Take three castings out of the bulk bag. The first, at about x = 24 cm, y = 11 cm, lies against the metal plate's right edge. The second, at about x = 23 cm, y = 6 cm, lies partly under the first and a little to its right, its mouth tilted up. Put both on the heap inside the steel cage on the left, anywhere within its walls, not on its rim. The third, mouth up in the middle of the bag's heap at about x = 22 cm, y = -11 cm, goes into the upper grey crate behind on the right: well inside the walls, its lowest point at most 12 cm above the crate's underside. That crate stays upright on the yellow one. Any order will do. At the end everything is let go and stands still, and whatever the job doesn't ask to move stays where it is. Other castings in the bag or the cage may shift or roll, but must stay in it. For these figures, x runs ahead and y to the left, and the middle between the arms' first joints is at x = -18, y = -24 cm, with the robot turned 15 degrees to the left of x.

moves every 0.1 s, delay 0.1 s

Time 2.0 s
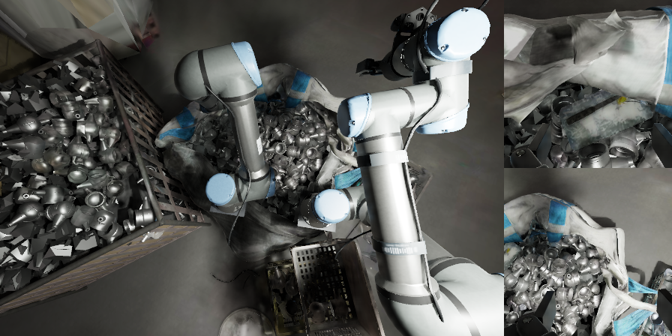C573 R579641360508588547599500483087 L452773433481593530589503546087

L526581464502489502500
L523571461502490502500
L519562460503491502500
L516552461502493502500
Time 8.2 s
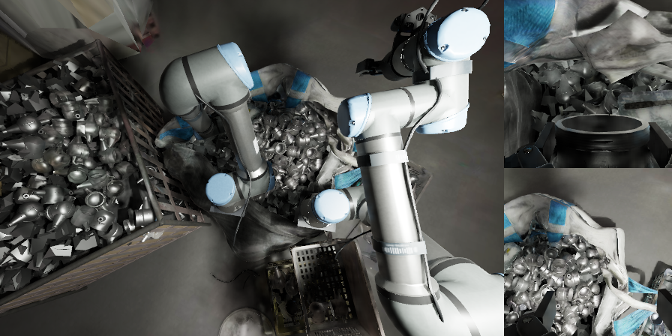C573 R579641360508588547599500483087 L425755399466591525568505573081

L448464477500492502490
L448464477500493502490
L448464476499493501490
L448464477500493501490
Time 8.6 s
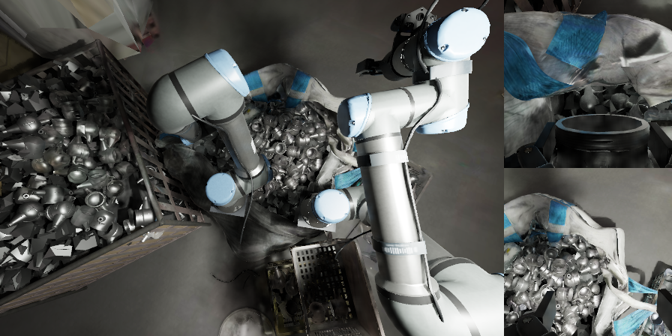C573 R579641360508588547599500483087 L406743391462590521561507579081

L448463477500493501490
L448463478500493502490
L448462477499493502490
L448463477499492502490
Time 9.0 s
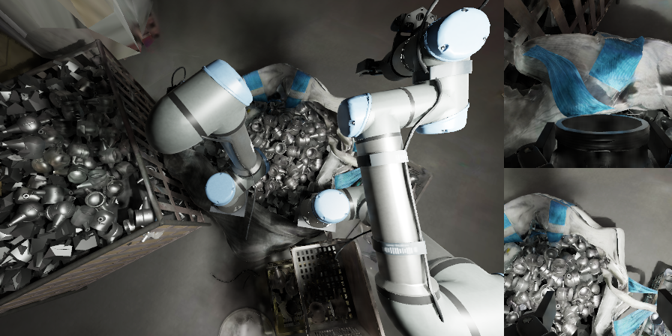C573 R579641360508588547599500483087 L390732383459590517554508584081

L447463477500493502490
L447463477500493502490
L447463477500493501490
L447463477500493501490
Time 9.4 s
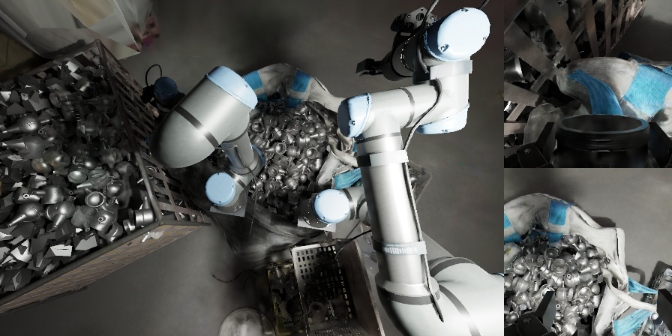C573 R579641360508588547599500483087 L369718374456589512545511589081

L447463477500493501490
L448463477500493502490
L447462477499492502490
L448463477499493502490
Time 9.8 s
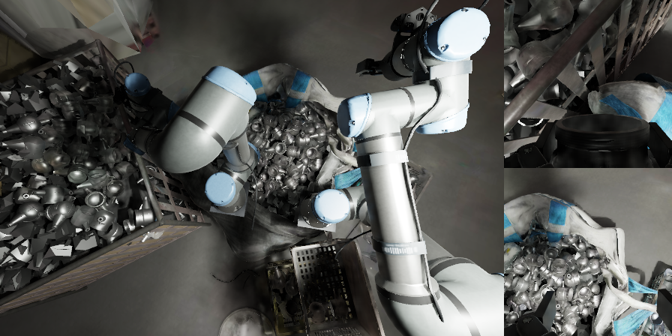C573 R579641360508588547599500483087 L351705366454589507537511592081

L447463477499493502490
L448464476500493502490
L447464476500492502490
L447464476499493501490
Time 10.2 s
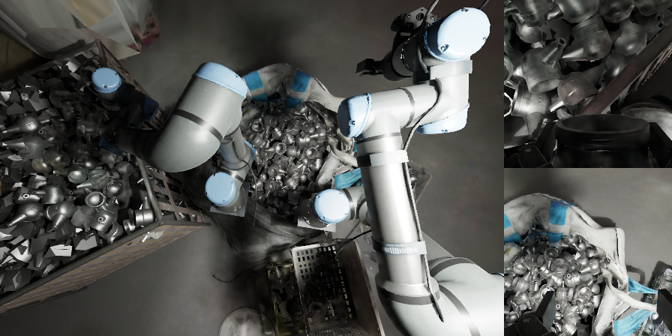C573 R579641360508588547599500483087 L332692357452587502528513595081

L447464477499493501490
L448464476499493501490
L448464476500492502490
L449465476499493502490
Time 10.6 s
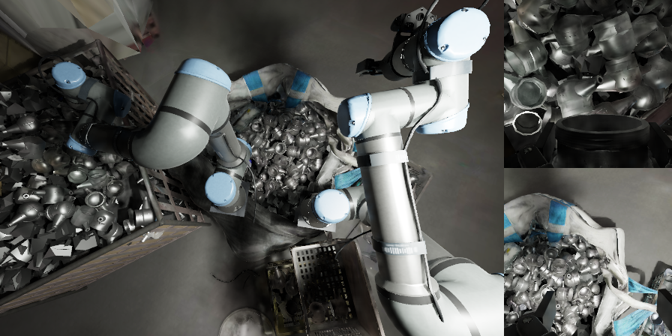C573 R579641360508588547599500483087 L313680349451587497519515597081

L449465477499493502490
L456469480499494501490
L461473482500494501490
L478485490500497501490
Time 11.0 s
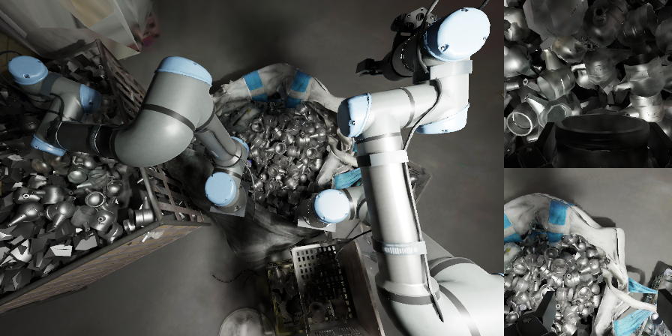C573 R579641360508588547599500483087 L297669341450586492511516598081

L489493495
hold
hold
hold
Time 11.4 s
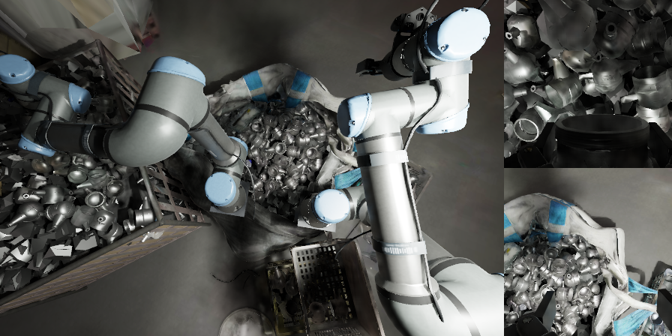C573 R579641360508588547599500483087 L294667340449586491510516598081

L492510499
L474540495
L453581488
L443614480
L448625475
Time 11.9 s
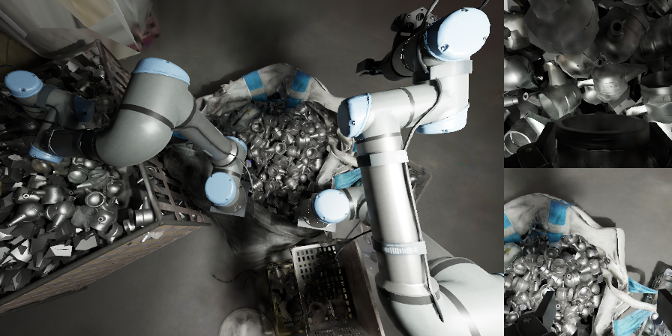C573 R579641360508588547599500483087 L281690337449586491510516598081

L463614474
L479579481
L492538490
L498510498
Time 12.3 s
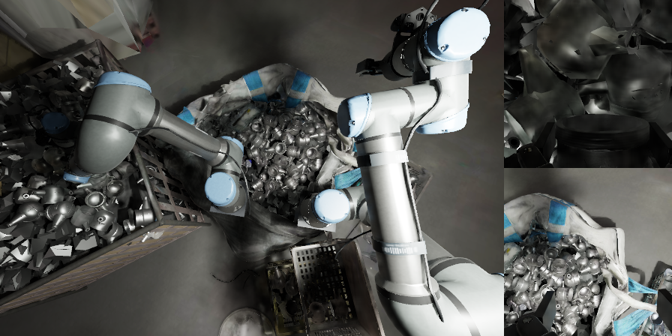C573 R579641360508588547599500483087 L271721330449586491510516598081

hold
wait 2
L500501500
L500502500
L500503500
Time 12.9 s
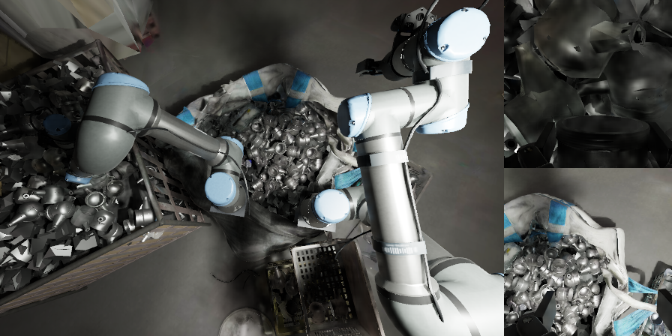C573 R579641360508588547599500483087 L271722330449586491510516598080

L500503500
L501503500
L500503500
L500503500
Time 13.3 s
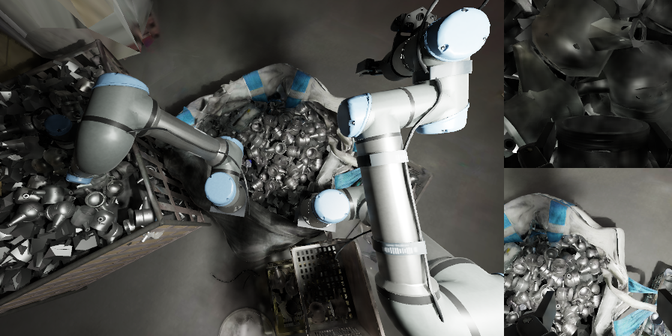C573 R579641360508588547599500483087 L271723330449586491510516598080

L500503500
L500502500
L500503500
L500503500
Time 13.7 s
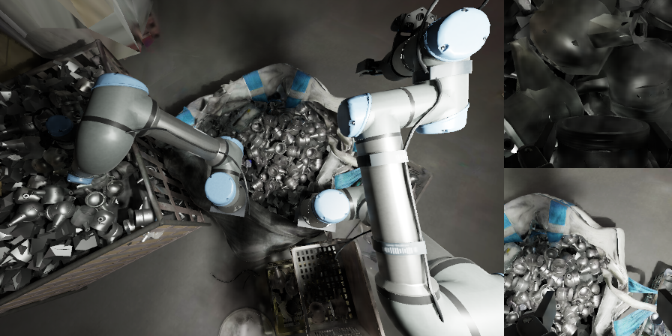C573 R579641360508588547599500483087 L271724330449586491510516598080

L500503500
L500503500
L500503500
L500503500
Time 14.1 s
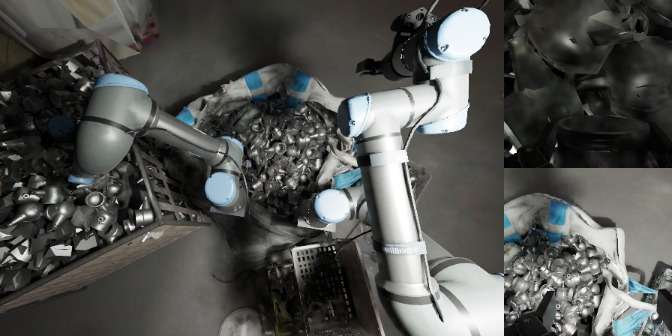C573 R579641360508588547599500483087 L271724330449586491510516598080

L501504500
L500500500
hold
hold
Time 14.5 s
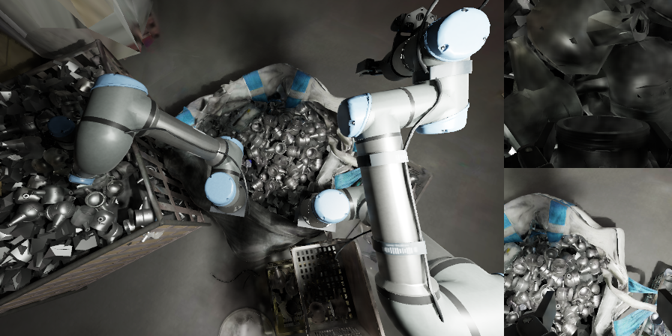C573 R579641360508588547599500483087 L271725330449586491510516598080

L499500500
L498500500
L497500500
L498499500
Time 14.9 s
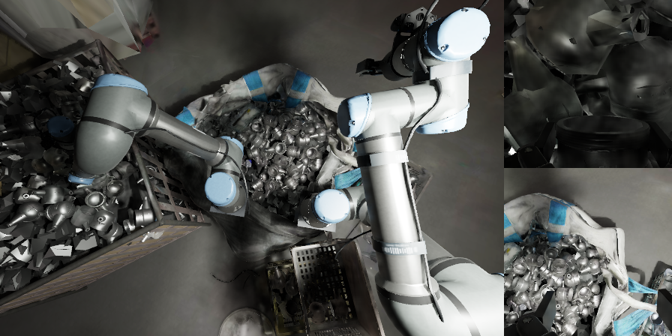C573 R579641360508588547599500483087 L270725330449586491510516598080

L498499500500500501514
L499499500500500501507
L499499500500500501507
L500500500500500500505
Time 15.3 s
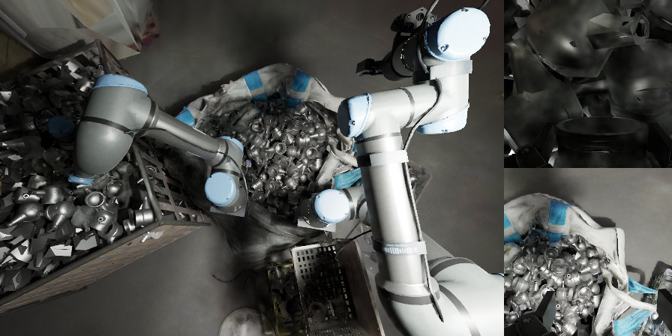C573 R579641360508588547599500483087 L270725330449585491510516598087

hold
hold
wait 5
L508485501
L517471503
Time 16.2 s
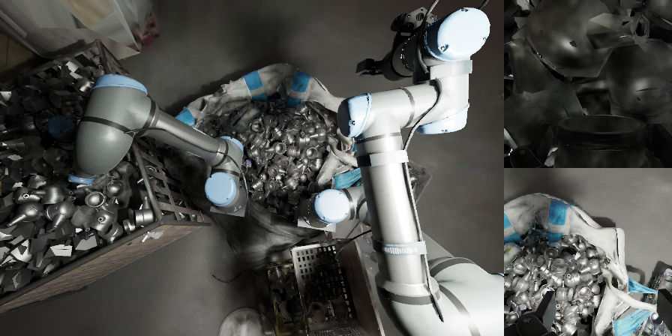C573 R579641360508588547599500483087 L270724330449585491510516598087

L529454506
L534450508
L540453511502506495460
L543459514503511491460
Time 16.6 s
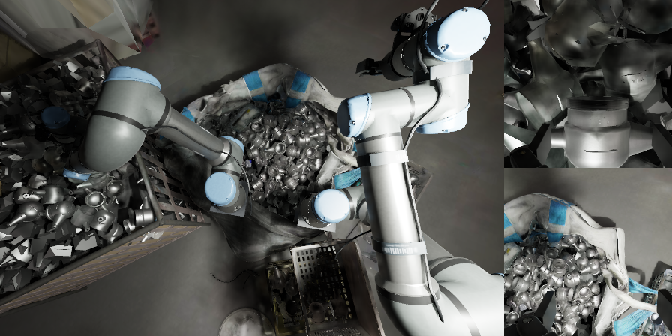C573 R579641360508588547599500483087 L282708332450586492511515598087

L548463518504516487460
L552464519504516487460
L549467518504516487473
L545469517504514489479
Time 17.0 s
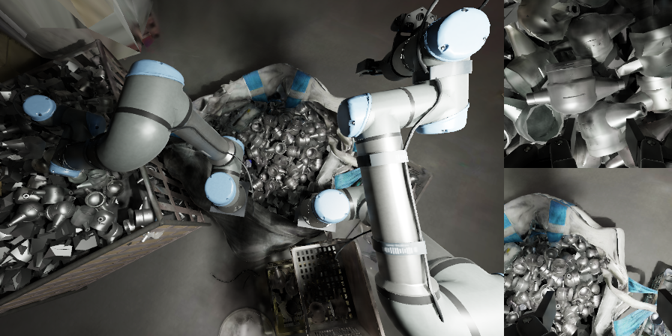C573 R579641360508588547599500483087 L300696339465594505533507594032

L525480510502508494494
L511490504501503498500
hold
hold
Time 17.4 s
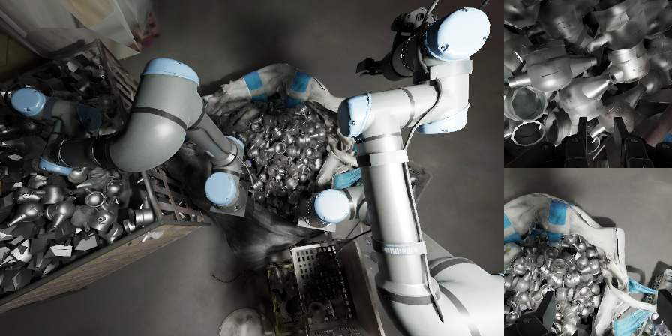C573 R579641360508588547599500483087 L306691341471595509539503592026

hold
L509508513501503498500
L536531545504509494500
L579562586507518488500
L567551569506515490500
L597562579506519487500
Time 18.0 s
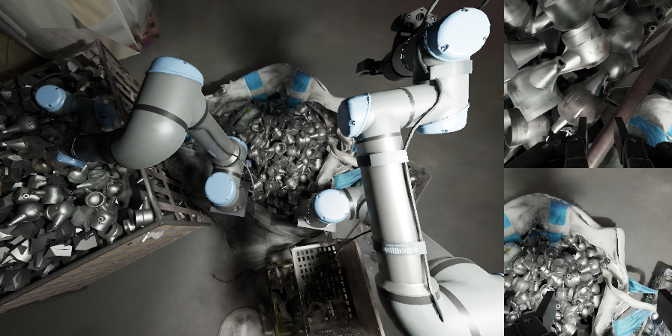C573 R579641360508588547599500483087 L327706363483597519553492584026

L634572583507523482500
L624565574505521484500
L637559555505520483500
L653556538504521482500
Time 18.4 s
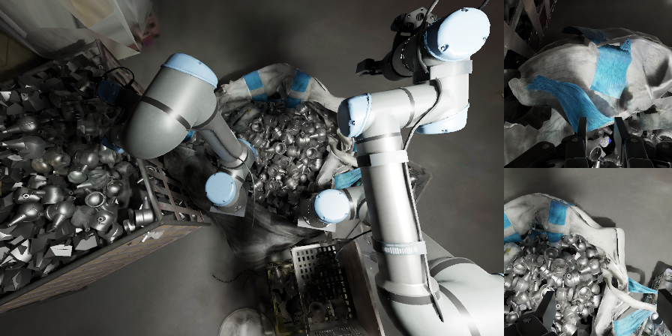C573 R579641360508588547599500483087 L364726385505596527568477570026

L639550531503519483500
L621536511501516486500
L604528499501513488500
L609529496500514487500
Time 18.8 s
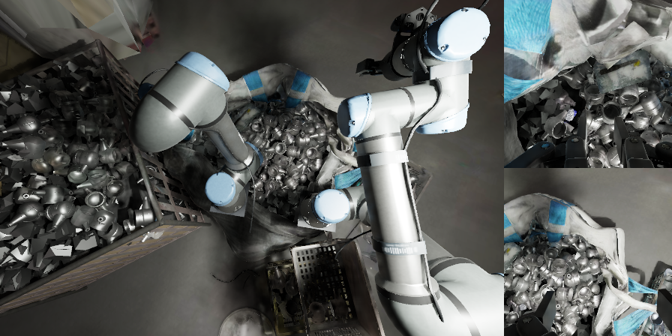C573 R579641360508588547599500483087 L417743393532591525576460551026

L548512496500506494500
L513503499
hold
hold
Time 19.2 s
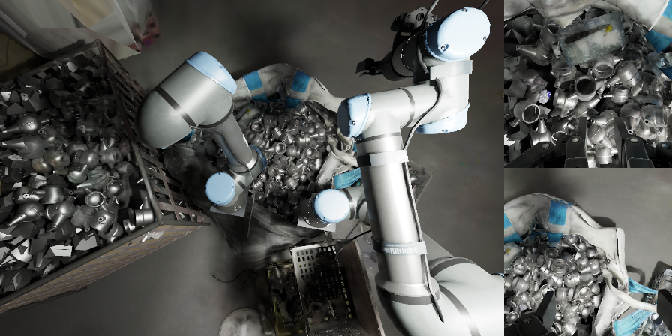C573 R579641360508588547599500483087 L429746392538590523576456547026

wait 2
L501503501
L502511506
L505524513
L509537520
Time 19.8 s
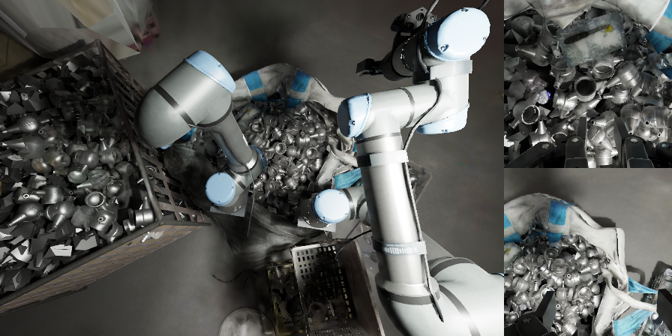C573 R579641360508588547599500483087 L430750394538590523576456547026

L514549524
L521560525
L528569524
L535574520
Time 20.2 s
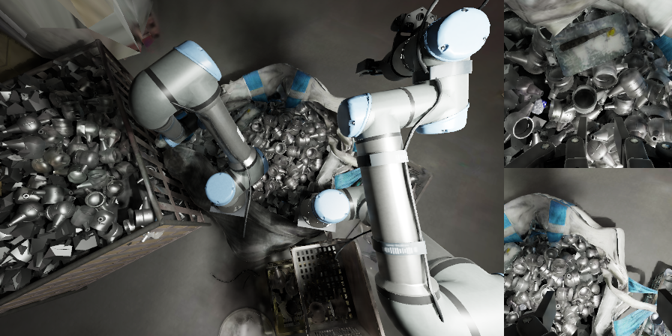C573 R579641360508588547599500483087 L437770403538590523576456547026

L541577514
L546578505
L549575498
L548569491
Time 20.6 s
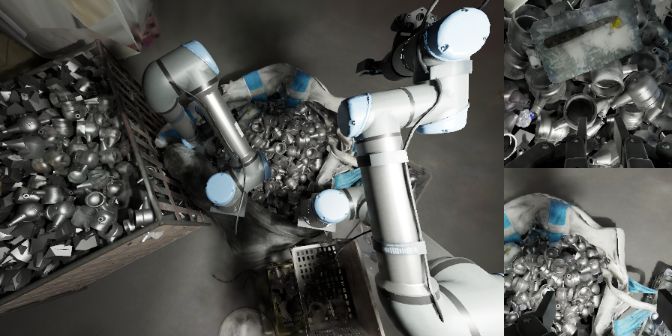C573 R579641360508588547599500483087 L452797406538590523576456547026

L545561486
L539551484
L530538485
L519523490
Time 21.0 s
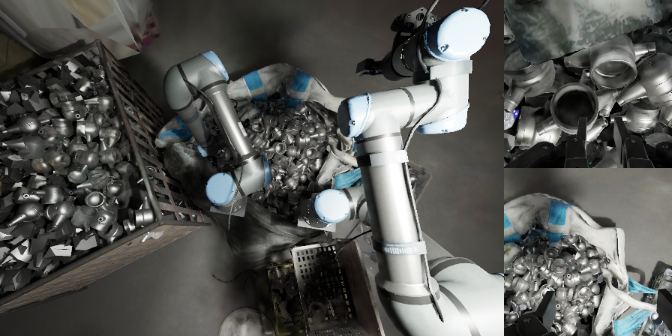C573 R579641360508588547599500483087 L467816401538590523576455547026

L508511495
L502504499
hold
hold
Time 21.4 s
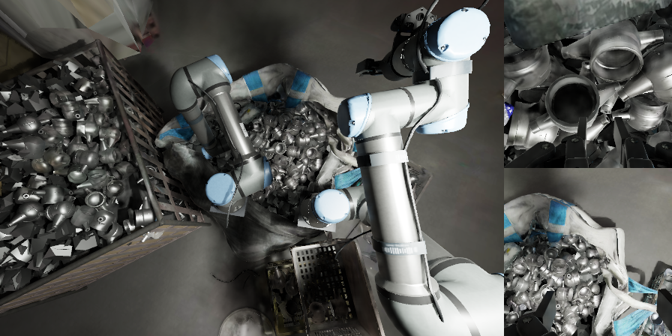C573 R579641360508588547599500483087 L469819399538590523576456547026

hold
L502506501
L504511502
L507515503
L507515503
L507515503
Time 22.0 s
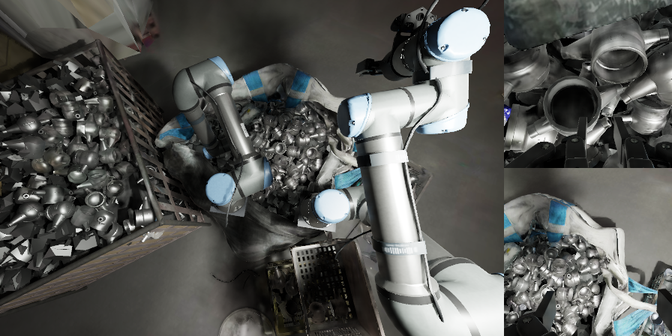C573 R579641360508588547599500483087 L471823400538590523576456547026

L507515504
L506512503
L506512503
L505513503
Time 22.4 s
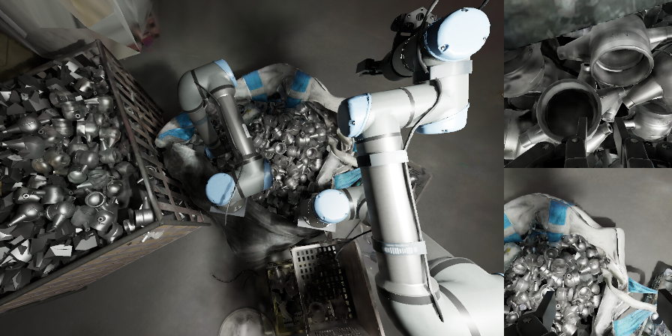C573 R579641360508588547599500483087 L473827401538590523576456547026

L506516504
L506515504
L507515504
L505509503
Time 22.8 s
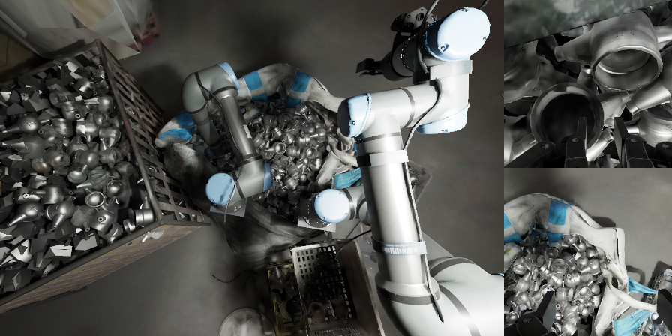C573 R579641360508588547599500483087 L475833403538590523576456547026

L504510502
L504510502
L505512503
L505510503
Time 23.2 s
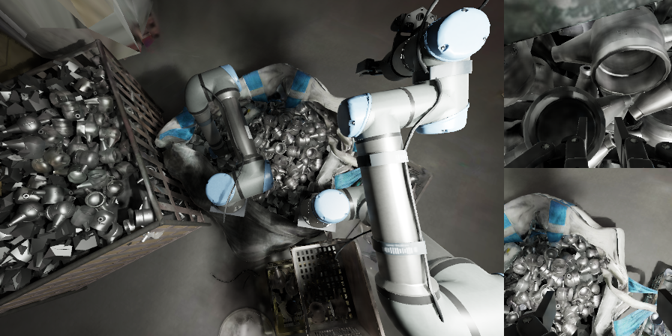C573 R579641360508588547599500483087 L477837404538590523576456547026

L503508502
L503506501
L501503501
hold
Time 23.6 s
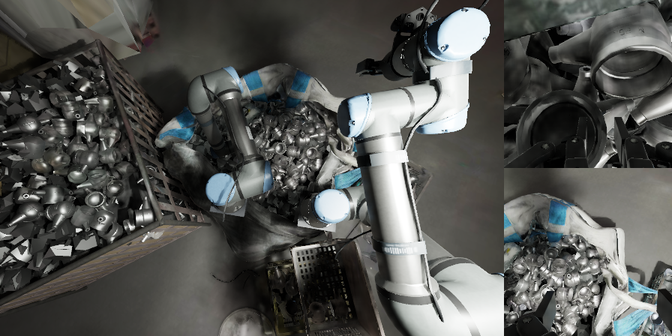C573 R579641360508588547599500483087 L478839404538590523576456547026

L500501500500499500474
L500500499500499500474
L500500500500499500475
L500500499500500500491
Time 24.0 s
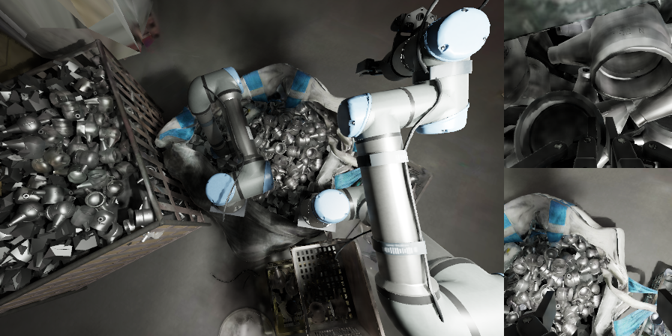C573 R579641360508588547599500483087 L478839405538590524576455548010

L500500500500500500490
L500500500500500500490
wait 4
L500499500499499497490
L499498501499499495490
L499497501499498492490
L498496503499498493490
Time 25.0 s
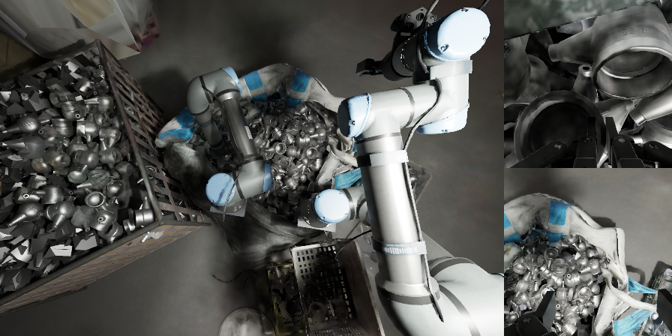C573 R579641360508588547599500483087 L477839404542588523573453549010

L497495504498497489490
L496495503496497486490
L496495504495498482490
L497496504493499482490
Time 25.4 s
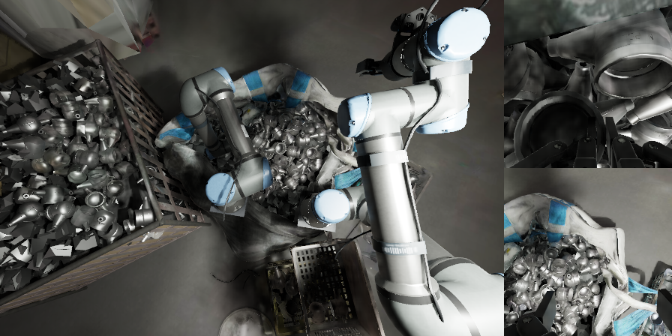C573 R579641360508588547599500483087 L477837404555581520563444554010

L497498505492500483490
L498499505491501484490
L499500504491502486490
L500499502492503487490
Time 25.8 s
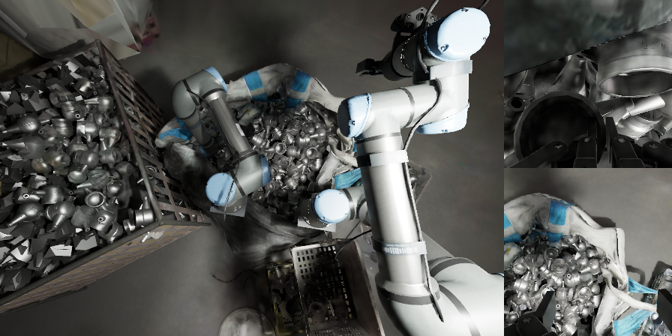C573 R579641360508588547599500483087 L476837405571570510551439560010

L502498500495502492490
L504497499498501495490
L506496497500499500490
L508494495502499502490
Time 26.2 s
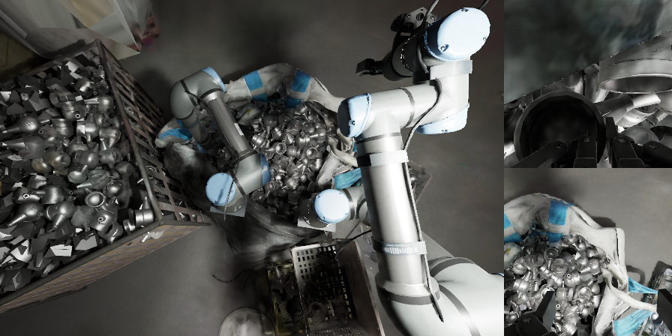C573 R579641360508588547599500483087 L478837404576565506548438563010

L510492493502500504490
L511492493502501504490
L511493494501502504490
L512494495501503505490
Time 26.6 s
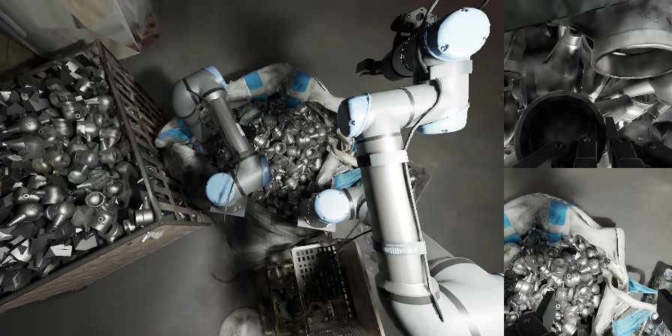C573 R579641360508588547599500483087 L481835401573568506551439561010

L513493496500504505490
L514493496500504505490
L512493497500503504490
L510483498502503507490
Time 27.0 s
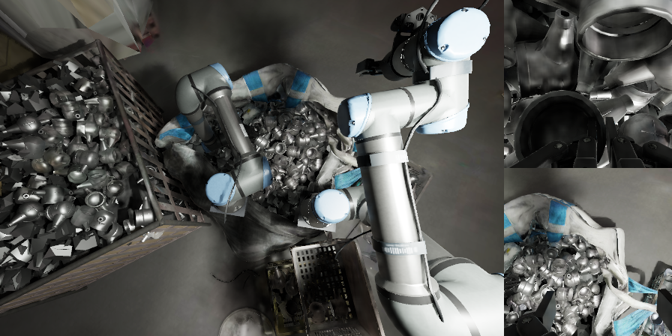C573 R579641360508588547599500483087 L486833399569572503557443559010

L508471498503502509490
L501455500506501511490
L495448501507500511490
L488439503508499511490
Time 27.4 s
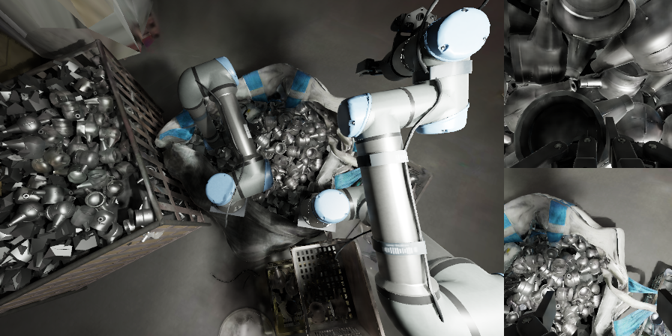C573 R579641360508588547599500483087 L487820398560580506565447555010

L485436503508499511490
L482434504508499510490
L481435504508499510490
L478436501508498510490
